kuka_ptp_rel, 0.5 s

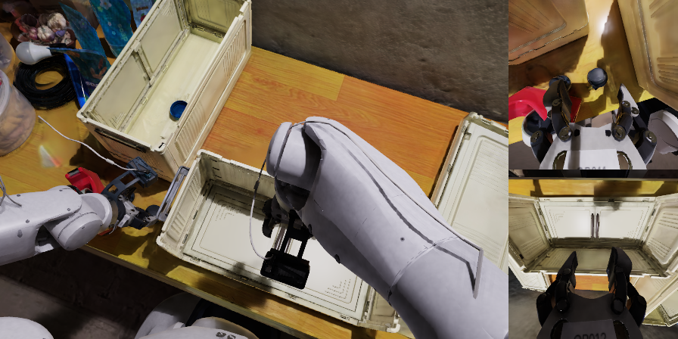R joints 53 -99 -53 -91 -83 -40 -59, 325 -8 281, -19 -3 -98, -2 100 -2, 55. L joints 49 1 -5 -127 15 16 -29, 298 338 84, 39 -14 -91, -36 -93 -1, 87. Camera 182 6 938, 33 12 -93, 35 -94 0

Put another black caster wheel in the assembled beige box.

R: GRIP(56.4)
L: PTP_REL {A1 1.17, A2 -0.81, A3 1.15, A4 0.62, A5 1.86, A6 -0.14, A7 2.10}
L: GRIP(87.6)
